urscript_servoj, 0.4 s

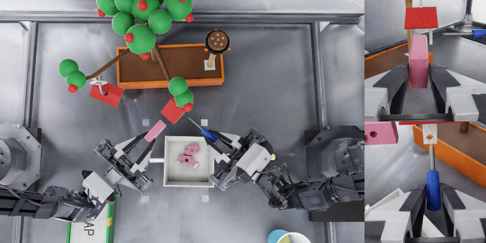R joints 18 -3 51 82 -55 -46, 58 -84 172, 62 70 -36, 75 -66 0, 13. L joints -23 17 45 -72 -82 27, 51 61 172, 75 -66 0, -66 -75 0, 18. Camera -6 -5 883, 14 -2 -99, 0 -100 2
servoj([0.3068, -0.0548, 0.8817, 1.4353, -0.9656, -0.8076]) # right
rq_move(198) # right
servoj([-0.3965, 0.2996, 0.7794, -1.2638, -1.4374, 0.4736]) # left
rq_move(175) # left

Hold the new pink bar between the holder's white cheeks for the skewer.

servoj([0.3007, -0.0370, 0.8539, 1.4550, -0.9573, -0.8246]) # right
rq_move(252) # right
servoj([-0.3341, 0.3205, 0.7456, -1.2061, -1.4031, 0.4391]) # left
rq_move(233) # left
